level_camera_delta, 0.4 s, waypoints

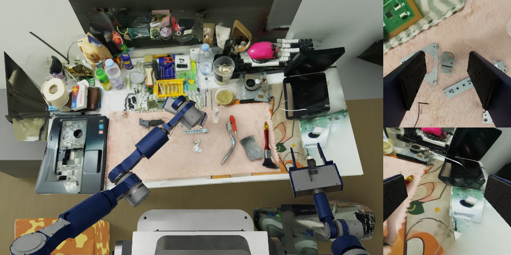R 413 1127 329, -1 37 93, 96 -26 11, 86. L -7 1221 493, 11 97 23, 91 0 -42, 47. Camera 1264, 0 94 35, 100 0 0

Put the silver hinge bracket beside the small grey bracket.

R500500500 L503497494500500500499
